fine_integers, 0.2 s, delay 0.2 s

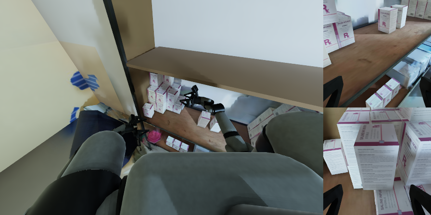R 606 -107 200, 52 81 -27, 84 -54 0, 78. L 411 167 122, 30 -94 -15, -95 -30 0, 89. Base. Camera 65 62 657, 69 0 -72, 0 -100 0
60608,-10700,19976,-18658,-10152,-14193,7789,41058,16670,12219,15579,-11474,13372,8950,0,0,0

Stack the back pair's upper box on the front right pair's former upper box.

61973,-7953,18846,-18546,-10155,-13995,7868,41066,16668,12228,15579,-11475,13373,9000,-15,-1,-1
